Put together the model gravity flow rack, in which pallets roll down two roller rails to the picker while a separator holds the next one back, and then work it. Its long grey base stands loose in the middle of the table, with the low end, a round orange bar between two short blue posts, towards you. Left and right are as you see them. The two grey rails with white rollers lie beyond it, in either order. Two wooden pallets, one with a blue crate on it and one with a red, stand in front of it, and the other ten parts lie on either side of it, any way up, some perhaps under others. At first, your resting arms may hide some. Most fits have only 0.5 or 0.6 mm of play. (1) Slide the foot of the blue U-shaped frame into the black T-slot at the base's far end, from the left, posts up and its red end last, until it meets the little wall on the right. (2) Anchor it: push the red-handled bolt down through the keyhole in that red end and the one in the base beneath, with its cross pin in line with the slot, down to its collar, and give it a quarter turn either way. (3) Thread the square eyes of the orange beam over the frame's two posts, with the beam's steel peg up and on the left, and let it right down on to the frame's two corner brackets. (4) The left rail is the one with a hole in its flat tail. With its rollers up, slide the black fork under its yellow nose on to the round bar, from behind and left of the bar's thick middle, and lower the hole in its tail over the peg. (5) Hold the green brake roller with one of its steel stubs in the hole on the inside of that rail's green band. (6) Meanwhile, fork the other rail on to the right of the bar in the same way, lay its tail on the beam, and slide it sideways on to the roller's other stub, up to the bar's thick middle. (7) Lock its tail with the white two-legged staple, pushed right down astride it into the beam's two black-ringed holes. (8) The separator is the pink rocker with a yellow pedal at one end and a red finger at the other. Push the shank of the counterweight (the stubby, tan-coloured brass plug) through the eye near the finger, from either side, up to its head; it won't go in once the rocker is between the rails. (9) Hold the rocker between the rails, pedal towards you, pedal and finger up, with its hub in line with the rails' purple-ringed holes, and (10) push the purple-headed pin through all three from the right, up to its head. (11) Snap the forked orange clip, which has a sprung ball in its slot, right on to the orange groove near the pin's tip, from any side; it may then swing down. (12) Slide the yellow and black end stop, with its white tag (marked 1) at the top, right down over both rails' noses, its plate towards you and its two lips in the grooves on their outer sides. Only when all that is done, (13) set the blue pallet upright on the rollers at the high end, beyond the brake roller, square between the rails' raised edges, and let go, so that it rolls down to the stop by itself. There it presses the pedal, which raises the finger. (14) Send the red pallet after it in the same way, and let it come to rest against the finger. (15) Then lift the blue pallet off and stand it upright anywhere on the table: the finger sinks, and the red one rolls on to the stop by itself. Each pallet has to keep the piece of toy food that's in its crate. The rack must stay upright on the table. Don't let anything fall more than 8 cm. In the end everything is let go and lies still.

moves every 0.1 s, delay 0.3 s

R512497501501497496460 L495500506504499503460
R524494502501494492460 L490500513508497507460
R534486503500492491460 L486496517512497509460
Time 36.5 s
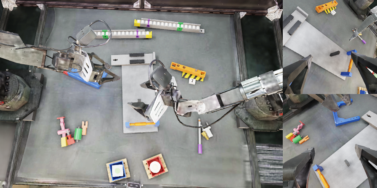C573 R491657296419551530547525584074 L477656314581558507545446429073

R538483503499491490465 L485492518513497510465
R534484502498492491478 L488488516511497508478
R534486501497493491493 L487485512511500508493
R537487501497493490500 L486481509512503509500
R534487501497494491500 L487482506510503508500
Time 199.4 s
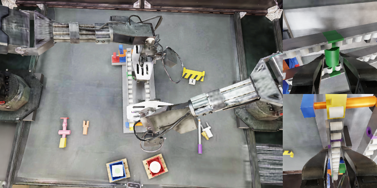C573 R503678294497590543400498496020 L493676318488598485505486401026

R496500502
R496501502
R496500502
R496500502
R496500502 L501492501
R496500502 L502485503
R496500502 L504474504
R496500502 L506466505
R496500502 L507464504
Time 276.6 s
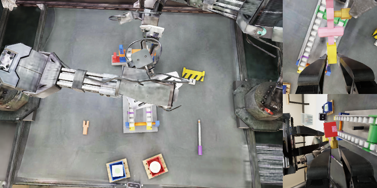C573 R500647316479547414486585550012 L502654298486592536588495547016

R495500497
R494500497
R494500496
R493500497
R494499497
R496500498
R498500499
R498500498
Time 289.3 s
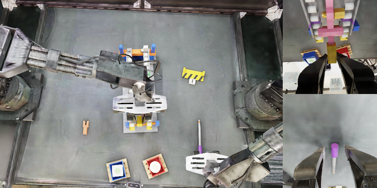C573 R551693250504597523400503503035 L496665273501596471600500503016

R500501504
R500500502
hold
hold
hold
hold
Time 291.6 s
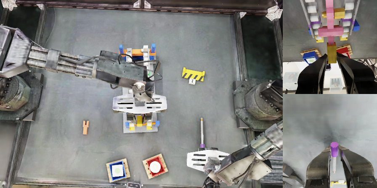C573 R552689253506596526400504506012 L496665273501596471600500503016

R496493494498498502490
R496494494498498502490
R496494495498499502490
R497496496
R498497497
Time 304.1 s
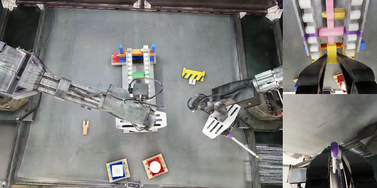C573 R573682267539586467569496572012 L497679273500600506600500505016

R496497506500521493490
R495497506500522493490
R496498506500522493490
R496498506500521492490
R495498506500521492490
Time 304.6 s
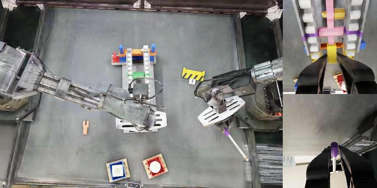C573 R571682271535583455589486543012 L497679273500600506600500505016

R494498506500521492490
R493498506500521492490
R494499506499521491490
R493499506499521491490
R493499506498521490490
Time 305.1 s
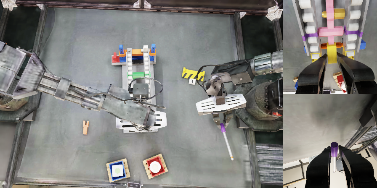C573 R569681273527579445596474510012 L497679273500600506600500505016

R493499506498520490490
R492499506498521490490
R491498506498521490490
R490498506497520490490
R490498506497520490490
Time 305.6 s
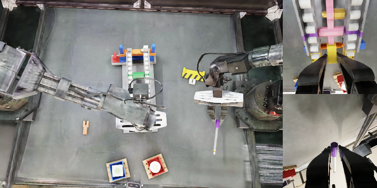C573 R565681277518575436590461480012 L497679273500600506600500505016

R490499506497520490490
R489499506497520490490
R488499506496521490490
R488498506496521490490
R487498507496520490490
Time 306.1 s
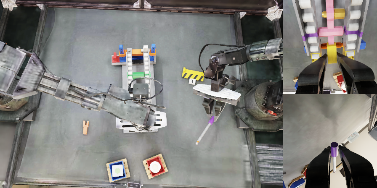C573 R561680279508570429571447455012 L497679273500600506600500505016

R487498507495520490490
R486498507495520490490
R486498507495520490490
R485498507495520490490
R484498507494520490490
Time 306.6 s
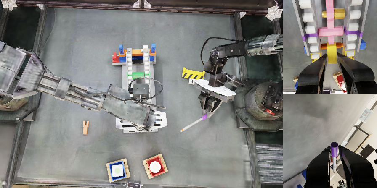C573 R555680282495565425545434440012 L497679273500600506600500505016

R481498507494519491490
R480498506495516492490
R485498504497511495490
R486498503498506498490
R486497502499503499490
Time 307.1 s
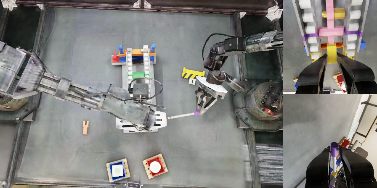C573 R549680285482561423514424437012 L497679273500600506600500505016

R486497501
R487497500500501500490
R488498499500501500490
R488498499
R488497499499501500490
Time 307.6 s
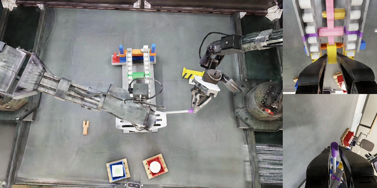C573 R545680286478560423505422438012 L497679273500600506600500505016

R491497499
R494498499
R496498499
R496497499
R496497499
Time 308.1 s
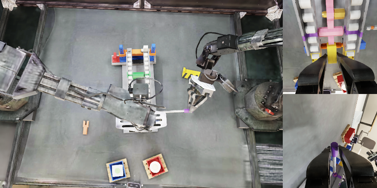C573 R541680287477559423502421439012 L497679273500600506600500505016

R496497499
R498498499
R499498499
R499499499
hold
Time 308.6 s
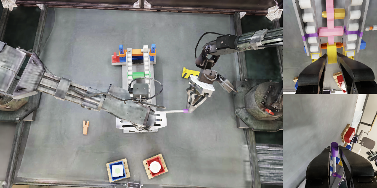C573 R540679287477559423503421439012 L497679273500600506600500505016

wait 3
R498500500
R495500500
R492501501
R493501500
R496501500
hold
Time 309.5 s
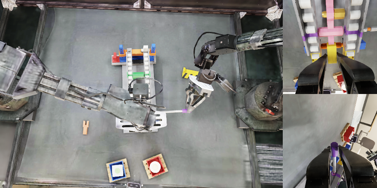C573 R539679286477559423503421439012 L497679273500600506600500505016

hold
hold
hold
hold
hold
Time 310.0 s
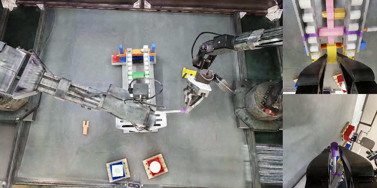C573 R538679286477559423503421439012 L497679273500600506600500505016

hold
R498500500
R496500500
R494500500
R493500500
R493500499
R493500499
R495500500
R497500500
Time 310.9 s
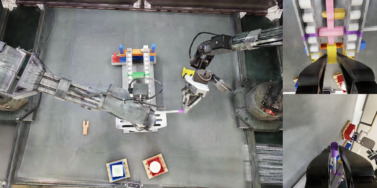C573 R536679286477559423503421439012 L497679273500600506600500505016

hold
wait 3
R496500500500501500490
R492499499
R493499499
R494500499
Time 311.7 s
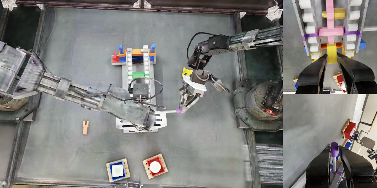C573 R534679286477559423503421439012 L497679273500600506600500505016

R495500500
R494499500
R493499500
R492499500
R490499500
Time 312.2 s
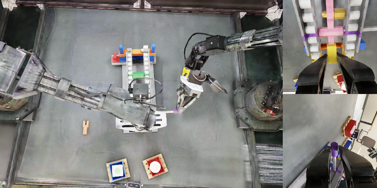C573 R531679286476559423503421439012 L497679273500600506600500505016

R492499499
R492498500
R493498500
R493497501
R493498500
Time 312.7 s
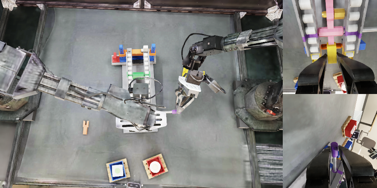C573 R530680286478559422502421439012 L497679274500600506600500505016

R493498500
R493498500
R493497501
R493497501
R493497501
R493497501
R493497501
R493497501
R493497501
R493497501
R494497500
R493497501
R493497501
R493497501
R494497501
R497497501
R500498501
R502498500499501501490
R504498500
R507499501500501500490
R508499501
R507499501
R506499501
R506499501
R505499501
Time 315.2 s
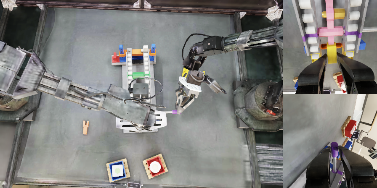C573 R531680285478559422502420439012 L497679273500600506600500505016

R503499501
hold
hold
hold
hold
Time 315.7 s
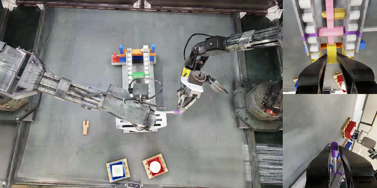C573 R532680285478559422502421439012 L497679273500600506600500505016

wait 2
L500500501499500500490
L500500501498499500490
L500500502
L500500503
L500500503
L499499503
L500499502
L500498503
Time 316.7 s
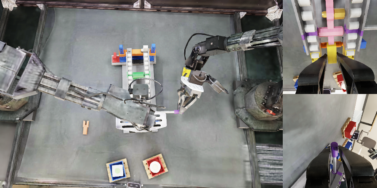C573 R532679285477559423502421439012 L497679273500600505600500505016

L500498502
L500498502
hold
L500499502
hold
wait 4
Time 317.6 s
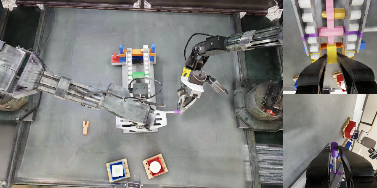C573 R532679285477559423502421439012 L497679273500600504600500505016

L500499500500501501490
hold
hold
hold
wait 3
L500501498
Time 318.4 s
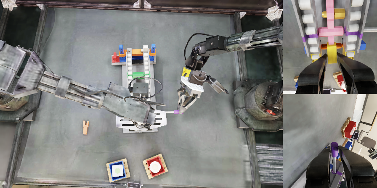C573 R532679285477559423502421439012 L497679274499600504600500505016

L500502498
L500502498
L500502498
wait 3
L500501499500500499490
hold
L500501499500499498490
hold
hold
L500498500
hold
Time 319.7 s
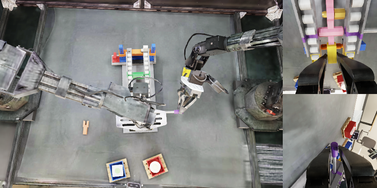C573 R532679285477559423502421439012 L497679274500600504600500505016

hold
hold
hold
hold
hold
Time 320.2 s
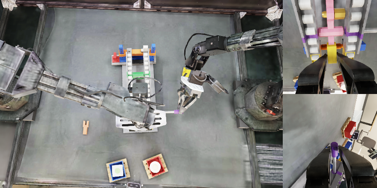C573 R532679285477559423502421439012 L497679274500600504600499506016

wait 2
R498500501
R495499501499499500490
R493499501
R491500501
R489500500
R488500499
R490500499
R490500499
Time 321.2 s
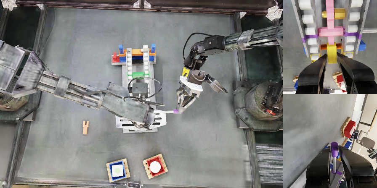C573 R531679286478558422502420440012 L497679274501600504600499506016

R492500500
R493500500
R493500500
R494500500
R495500500
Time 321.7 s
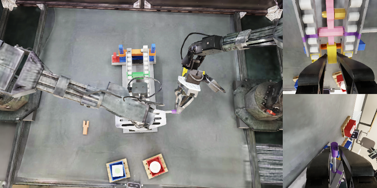C573 R530679286478558422502420440012 L497679274501600504600499506016

R497500500
R498499501
hold
hold
hold
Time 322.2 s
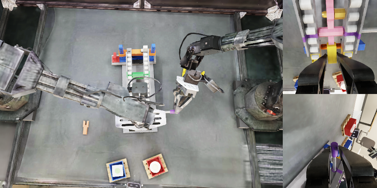C573 R528679286478558422502420440012 L497679274501600504600499506016

R494500500
R489500499
R485500499
R485500499
R490500499
R492500499
R492500499
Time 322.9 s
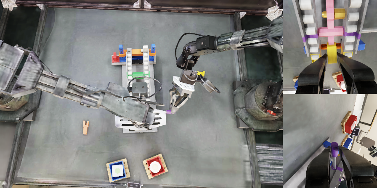C573 R524679286478558422502420440012 L497679274501600504600499506016

R491500499
R491500499
R491500498
R491500499
R492500499
